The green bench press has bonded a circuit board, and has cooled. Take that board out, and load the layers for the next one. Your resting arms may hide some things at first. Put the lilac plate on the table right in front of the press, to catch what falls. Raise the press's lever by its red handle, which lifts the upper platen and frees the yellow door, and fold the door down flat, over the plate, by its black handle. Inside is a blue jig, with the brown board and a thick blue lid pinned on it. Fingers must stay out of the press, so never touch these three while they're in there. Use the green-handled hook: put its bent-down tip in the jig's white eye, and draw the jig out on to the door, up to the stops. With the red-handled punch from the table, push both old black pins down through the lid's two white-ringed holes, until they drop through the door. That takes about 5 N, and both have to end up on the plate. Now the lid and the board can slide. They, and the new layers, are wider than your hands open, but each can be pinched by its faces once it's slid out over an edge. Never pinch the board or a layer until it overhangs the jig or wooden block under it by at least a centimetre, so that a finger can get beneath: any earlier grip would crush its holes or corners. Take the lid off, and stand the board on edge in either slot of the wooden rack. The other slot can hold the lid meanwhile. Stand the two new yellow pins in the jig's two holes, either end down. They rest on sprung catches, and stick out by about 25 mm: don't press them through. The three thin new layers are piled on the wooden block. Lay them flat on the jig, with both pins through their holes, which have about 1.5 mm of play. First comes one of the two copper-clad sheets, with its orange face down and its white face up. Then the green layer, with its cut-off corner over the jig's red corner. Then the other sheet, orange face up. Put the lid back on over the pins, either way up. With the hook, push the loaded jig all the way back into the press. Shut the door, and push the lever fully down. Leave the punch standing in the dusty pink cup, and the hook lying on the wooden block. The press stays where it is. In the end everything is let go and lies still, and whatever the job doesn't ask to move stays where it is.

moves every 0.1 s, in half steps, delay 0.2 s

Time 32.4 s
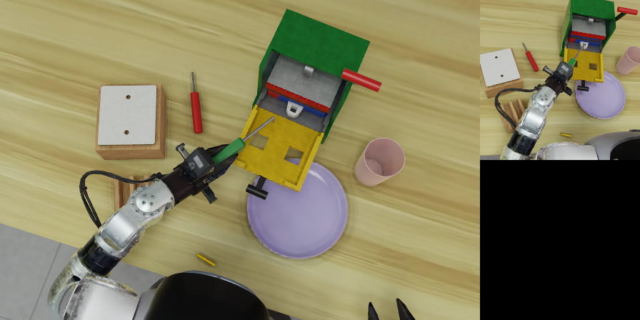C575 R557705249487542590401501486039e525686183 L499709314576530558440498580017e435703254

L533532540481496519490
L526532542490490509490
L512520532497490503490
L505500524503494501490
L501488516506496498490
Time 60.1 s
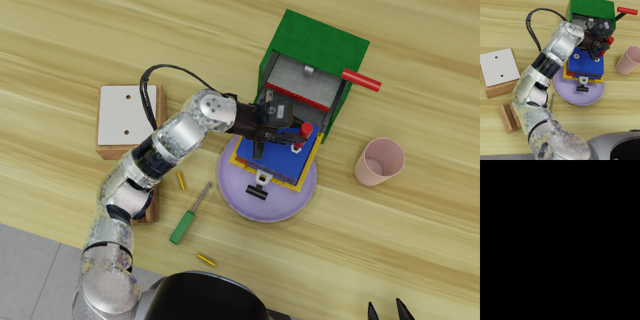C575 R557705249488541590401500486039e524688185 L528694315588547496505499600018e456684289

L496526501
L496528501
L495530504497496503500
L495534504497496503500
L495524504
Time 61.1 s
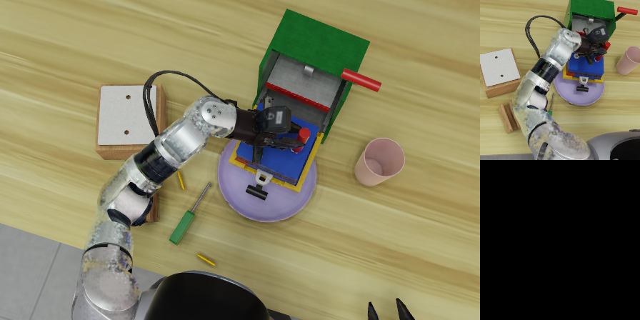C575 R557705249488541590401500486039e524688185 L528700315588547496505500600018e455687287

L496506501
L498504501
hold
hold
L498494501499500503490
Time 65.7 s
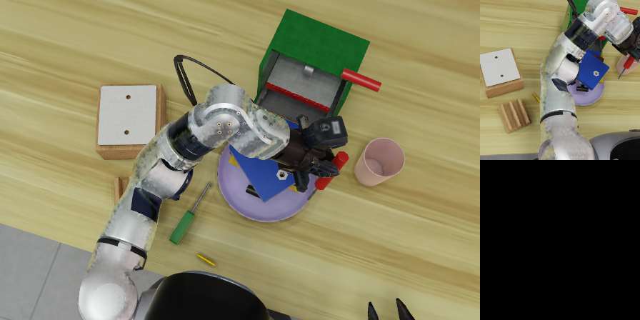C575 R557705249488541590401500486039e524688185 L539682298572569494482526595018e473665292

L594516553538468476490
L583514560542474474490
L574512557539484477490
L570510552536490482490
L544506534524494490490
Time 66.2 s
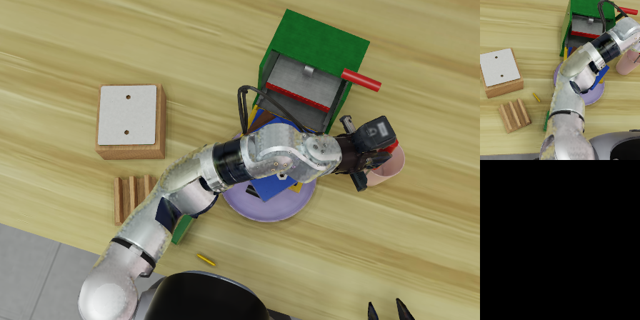C575 R557705249488541590401500486039e524688185 L561686308580554528463508592018e483667288

L519500519513496496490
L503498510
L504498499
L504496499
L503496497
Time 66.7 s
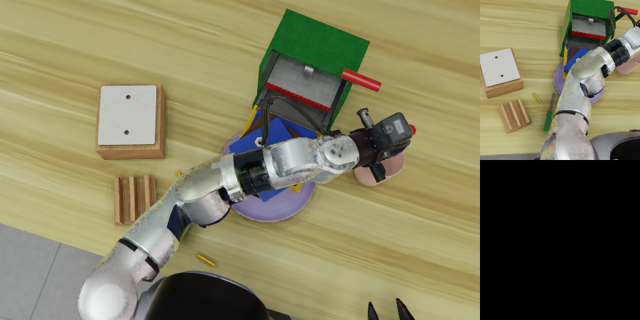C575 R557705249488541590401500486039e524688185 L566687312580548535460500592018e487667285

L503496497
hold
hold
hold
hold
L500512500
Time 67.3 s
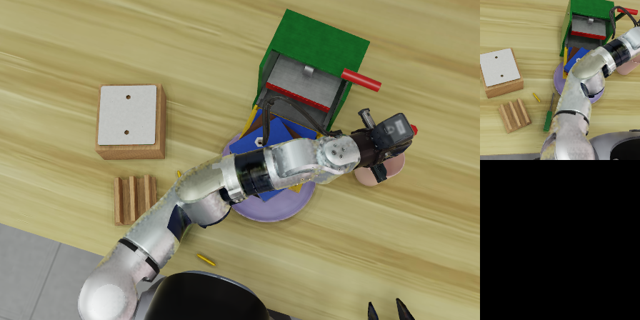C575 R557705249488541590401500486039e524688185 L567686312581547535460499592018e487668284

L500522500
L502548499
L503570501
L501586504499502498490
L502590506
L501578504
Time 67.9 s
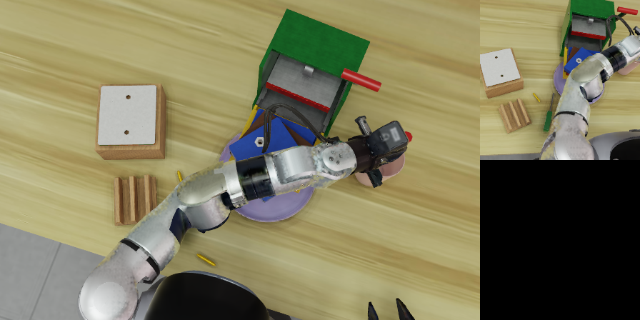C575 R557705249488541590401500486039e524688185 L567696312581547535461500592018e488672283

L501566502
L501556502
L498554501
L498536501
L497520503
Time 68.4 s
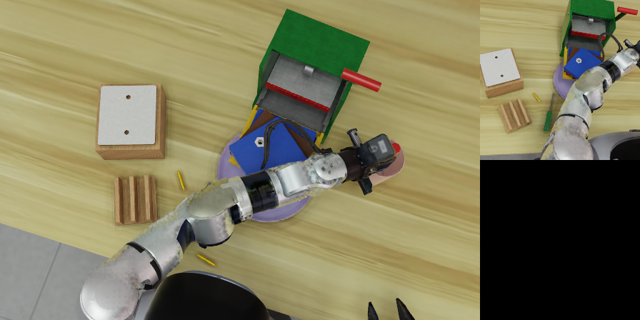C575 R557705249488541590401500486039e524688185 L568711312582546534461500592018e489678279

L498508501501500502526
L499504498501502502526
L501502496500502500518
L501504496
L499504496
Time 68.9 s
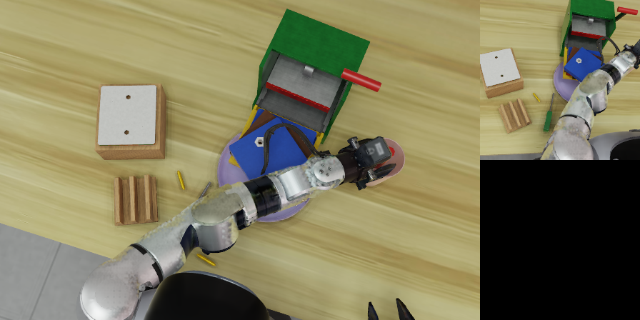C575 R557705249488541590401500486039e524688185 L567714312582546535461500592041e491678277

L497504499
L501502496
hold
hold
L496498501
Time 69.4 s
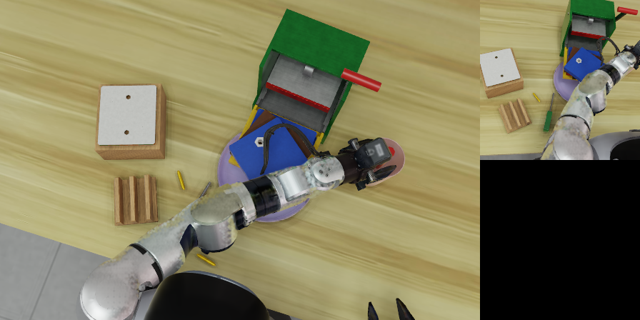C575 R557705249488541590401500486039e524688185 L567714312582546534462500592042e490679278

L496496499
L496484493
L491478490
L485466486
L483456480
L475448474490508495500
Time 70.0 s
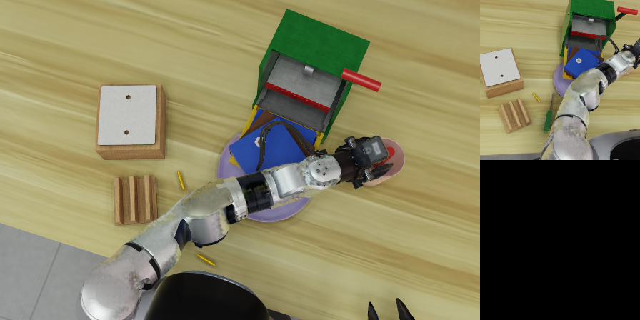C575 R557705249488541590401500486039e524688185 L565712312581547535461499592042e486680280

L467446468482514491500
L450446459469522482496
L437444452461528476500
L422444451453526469492
L416440446448526462494e404538494
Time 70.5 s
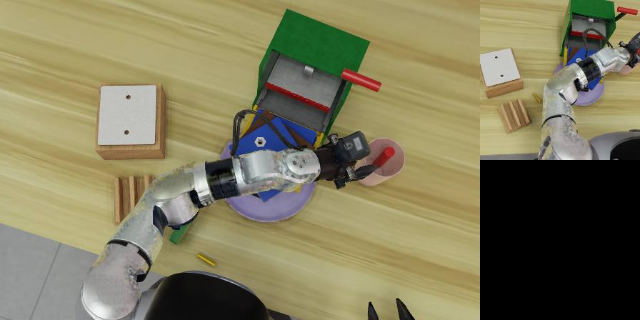C575 R557705249488541590401500486039e524688185 L555704309585547524468510594040e473682286

L409444451445516456494e402548476
L408444459447508456500
L409452470448496455500
L411456475450490455500
L416464484452482454500
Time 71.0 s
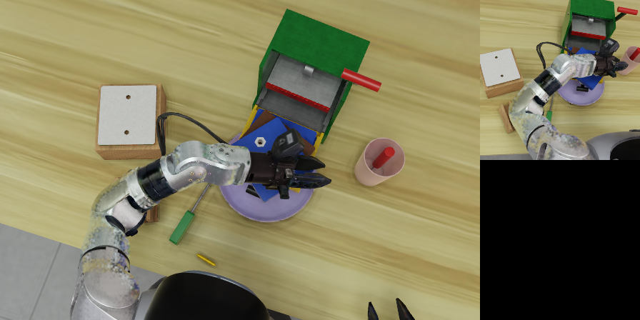C575 R557705249488541590401500486039e524688185 L532699298596526498486558580031e449692281

L417470490455478455500
L422476497457472457500
L423484501458468459500
L426490506460464458500
L430498509462464459500
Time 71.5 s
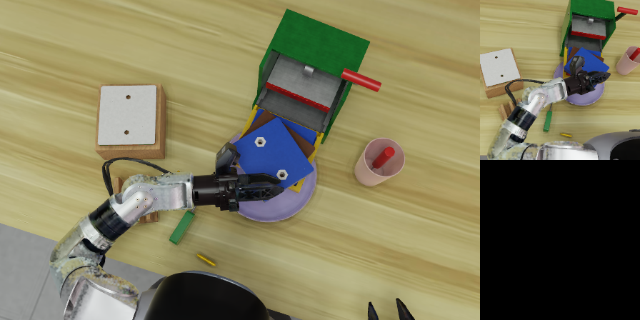C575 R557705249488541590401500486039e524688185 L516698294600501509494584553031e435699264

L435506512462462459500
L438516511463460461500e514514404
L445528511462458464500e529514405
L449540510463456468500
L481564500464466484500
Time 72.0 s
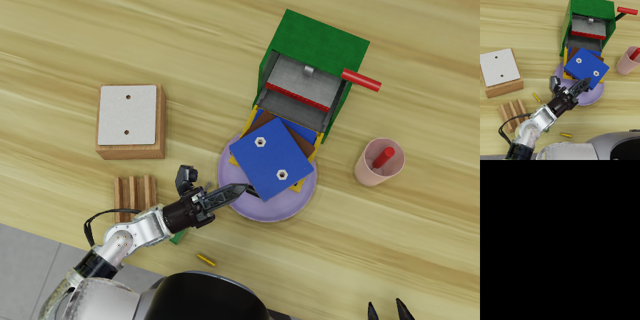C575 R557705249488541590401500486039e524688185 L502700295589480541511596524031e433702244

L510584493463472497500
L542576479474500523500
L555564468482522543500
L539534471492524534500
L521512479496512514500
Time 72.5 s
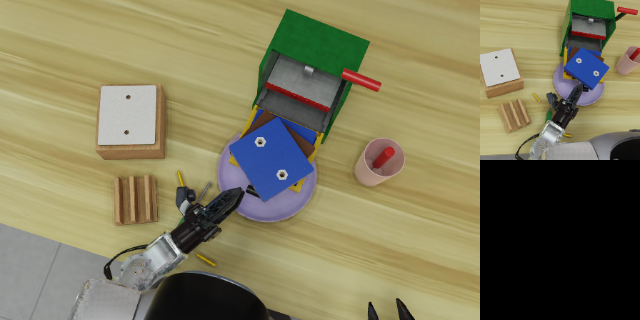C575 R557705249488541590401500486039e524688185 L503714295579489560511599503031e441705232

L504504486
L501502491
L500500492
L500502492
L500500492
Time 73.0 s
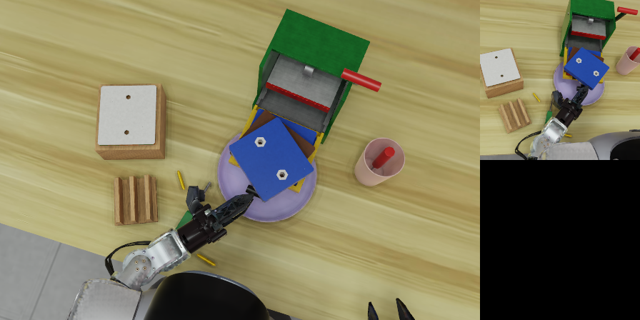C575 R557705249488541590401500486039e524688185 L506716293584499555500600501031e440705234

L501500496
hold
hold
hold
L503502501
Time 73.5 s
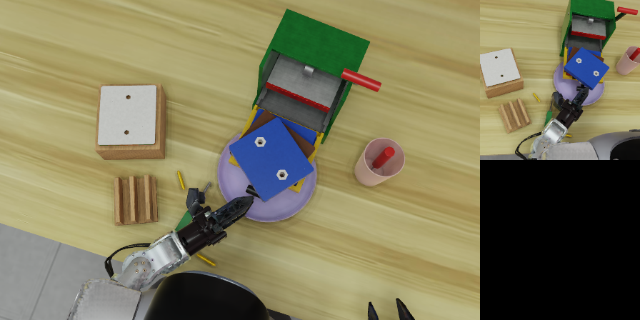C575 R557705249488541590401500486039e524688185 L506716292584499554500600500031e440705234

L508500504
L516500510
L519502513
L519504513
L514506512
L514506510
L514504510498502501500
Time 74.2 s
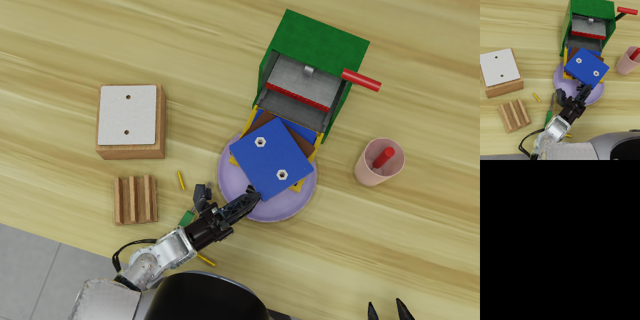C575 R557705249488541590401500486039e524688185 L510716294584499554501600501031e442706236

L516504510
L513502509
L508502506
L505502503
hold
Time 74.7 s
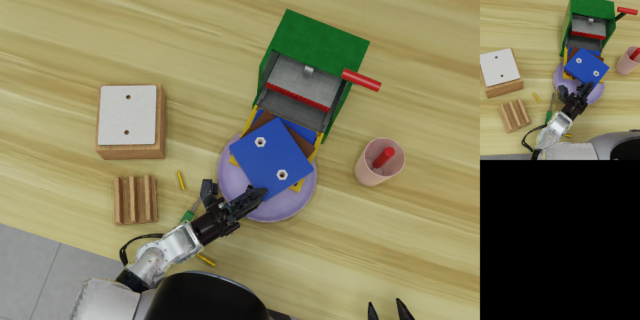C575 R557705249488541590401500486039e524688185 L512717296585500553500600500031e444707238

hold
L501500502502500499469
L501500502502500499470
L501500502500500500484
L501502502500500500485
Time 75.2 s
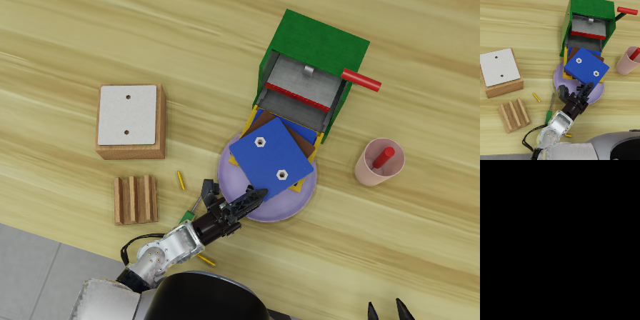C575 R557705249488541590401500486039e524688185 L513717296585499553500600500017e444707238

L501502502500500500485
L500502500501500502485
hold
hold
hold
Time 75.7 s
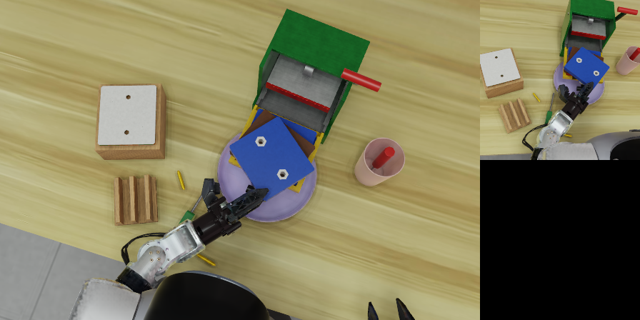C575 R557705249488541590401500486039e524688185 L513716296585499553501600501016e444707239

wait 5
L500494500
L500486500
L500470500
L500456500504504499490
L499450498522520504490
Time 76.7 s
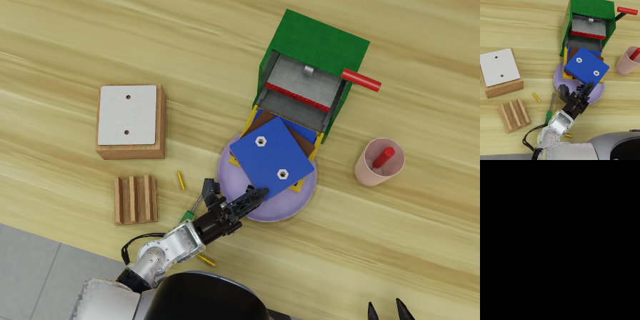C575 R557705249488541590401500486039e524688185 L513716296585502553498600500016e444707239

L498450501541534510490
L496460499550544514490
L493466498550546512490
L485478498548546512490
L482480501546546513490
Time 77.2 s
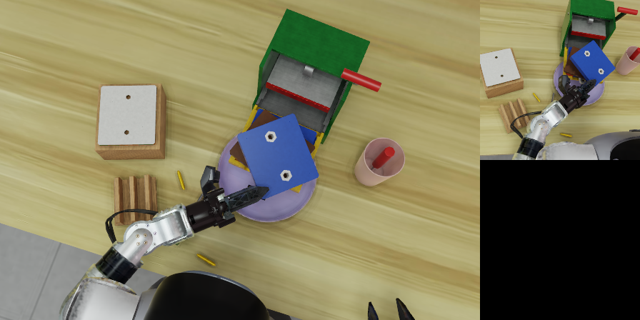C575 R557705249488541590401500486039e524688185 L512709295595502531489596528016e437704250

L478482503546546513490
L476482505546546513490
L472486504546548513490
L470488505546548513490
L467488508548548512490
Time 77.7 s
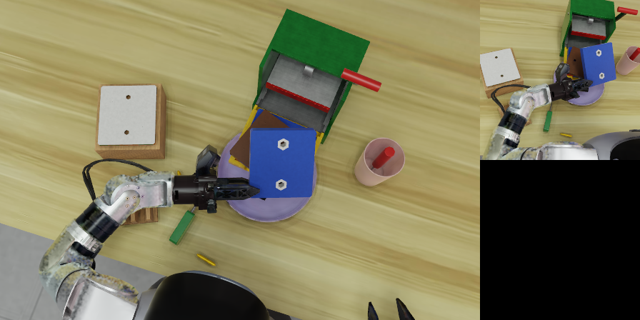C575 R557705249488541590401500486039e524688185 L508708295600510500493580559016e432697265

L465490509548546514490
L464490511548546514490
L461488510548546514490
L460488512548546514490
L458490513550548514490
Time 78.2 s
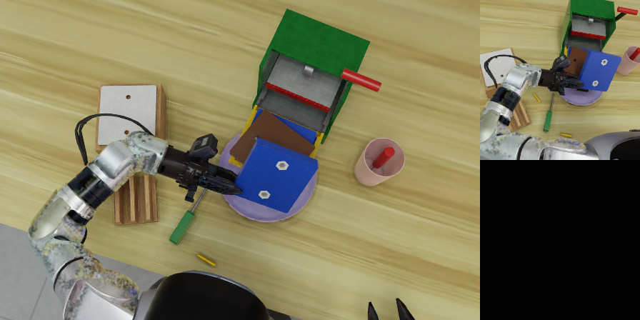C575 R557705249488541590401500486039e524688185 L500708295589531467513553584016e431686277

L457490516550548514490
L455490516550548514490
L453490519550546514490
L453490519550546514490
L452490519551546516490
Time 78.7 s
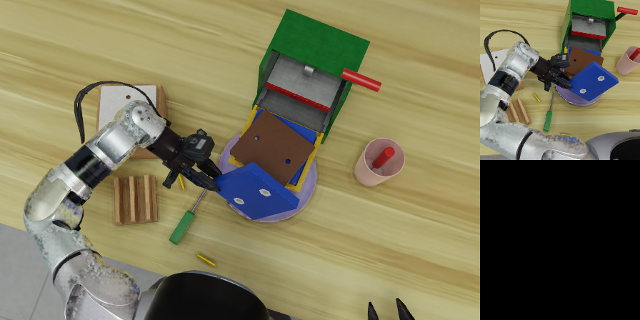C575 R557705249488541590401500486039e524688185 L492708296570553453538528588016e432679282

L450490520551546516490e493450511
L448490520551546516490e488446508
L447490518550548514490
L448494516548550514490
L447490518551550516490
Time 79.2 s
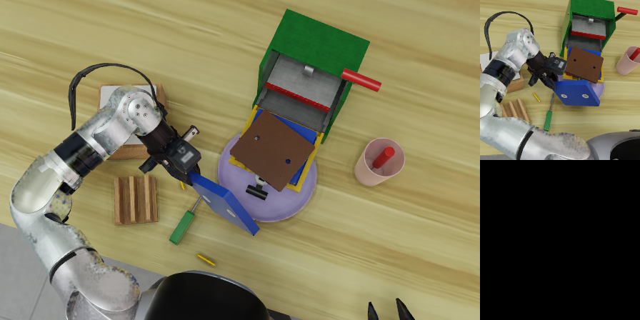C575 R557705249488541590401500486039e524688185 L480709299544578455566505575016e430671284

L444488522551550516490
L439490521551550516490
L436490522551550516490e476454478
L432490523550550518490e475450472
L423494522546550519490
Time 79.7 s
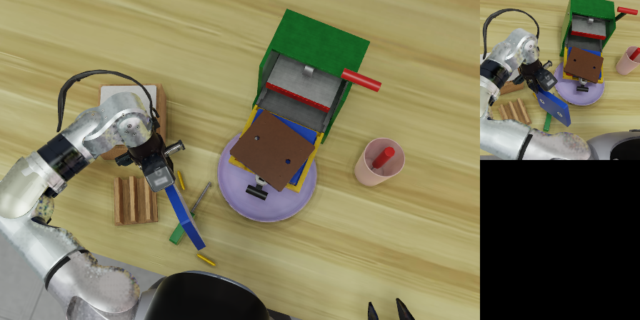C575 R557705249488541590401500486039e524688185 L467710300517595473590496544016e426665281

L418498519544552520490
L445492519531534511490
L479486519518516505490
L501484518511502496490
L501484518510498499490
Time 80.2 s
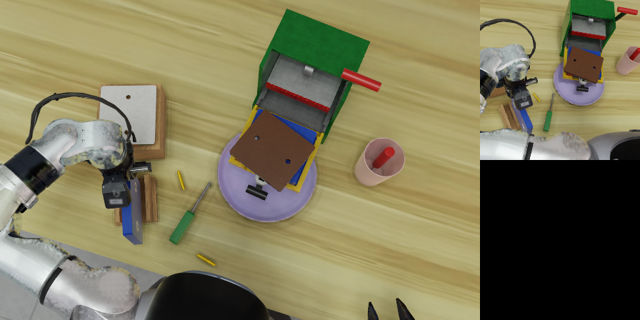C575 R557705249488541590401500486039e524688185 L451712301499600496599502510016e421657274

L501484518508498498490
L501484518508496498490
L500488513506496498490
L500490508
L502494506
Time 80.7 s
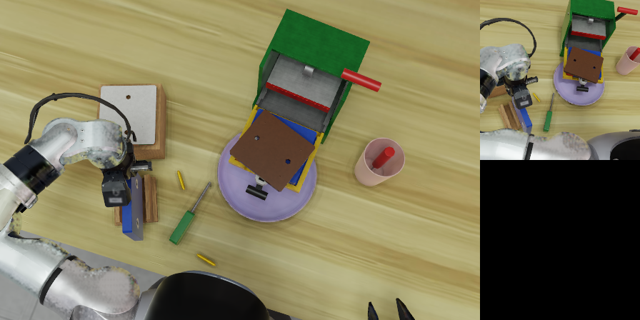C575 R557705249488541590401500486039e524688185 L451711303500600499600500509016e421657274

L501498502
hold
hold
hold
L500502500
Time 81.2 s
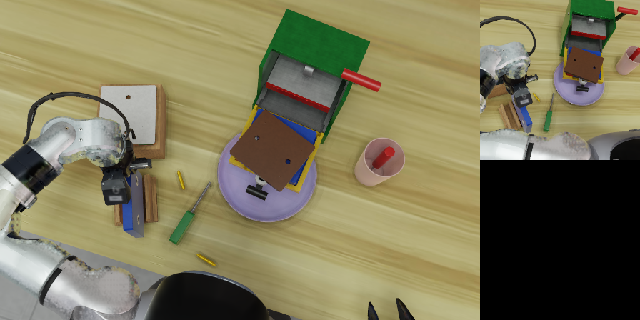C575 R557705249488541590401500486039e524688185 L452710303500600500600500510016e421657274

L501504502502500499490
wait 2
L498502501
L498504501
L500510500
L500514500
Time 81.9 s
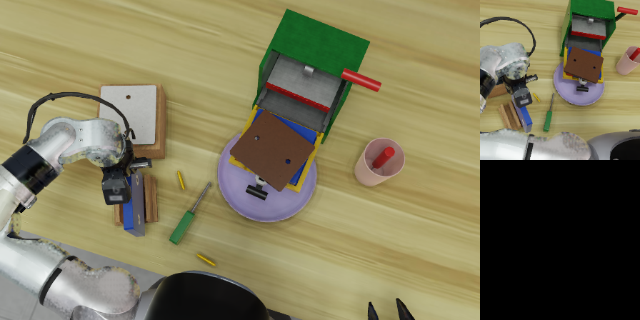C575 R557705249488541590401500486039e524688185 L452710304500600501599500510016e421657274

L500518500
L502520499
L501516497
L499516498
L499516498
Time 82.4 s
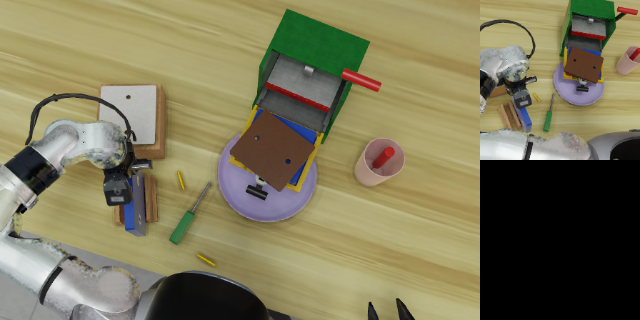C575 R557705249488541590401500486039e524688185 L452713304500600501599499510016e421658274

L499514498
L499516498
L499518498
L501516497
L501516497
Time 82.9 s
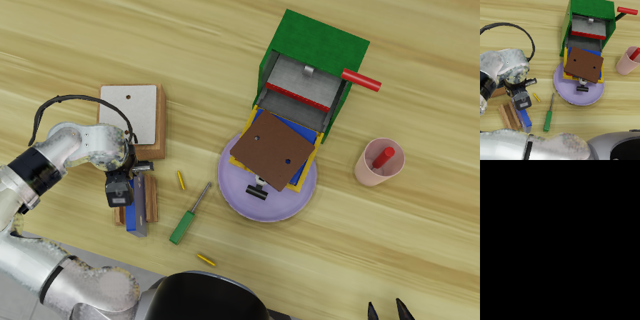C575 R557705249488541590401500486039e524688185 L451716304500600501599499510016e421659275

L499516498
L499516498
L499510498
L500506500
hold
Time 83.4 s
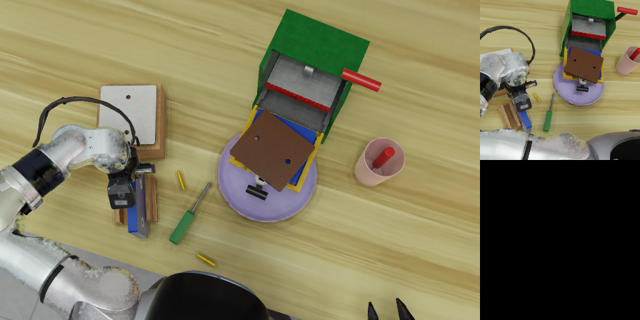C575 R557705249488541590401500486039e524688185 L452719304501600501600499510016e421660275

hold
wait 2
R491506505498494494500 L499502498498500501514
R483512512496488489500 L499502498498500501510
R459522529494474473490 L499502498498500501507
R440530542493464463490
